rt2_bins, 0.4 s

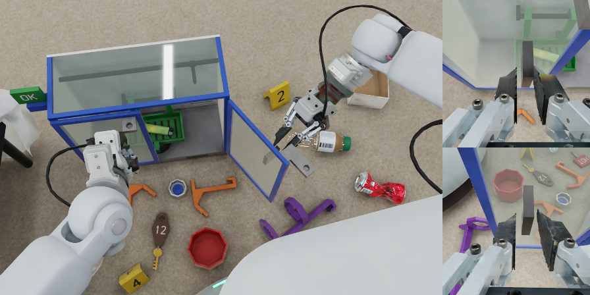R 402 -142 256, -35 71 -61, 90 43 0, 21. L 494 188 255, 69 -8 -72, -12 -99 0, 16. Camera 103 66 1172, 34 -9 -94, -25 -97 0

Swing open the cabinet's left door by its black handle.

0 105 107 130 121 128 79 198 127 127 128 128 128 126 255
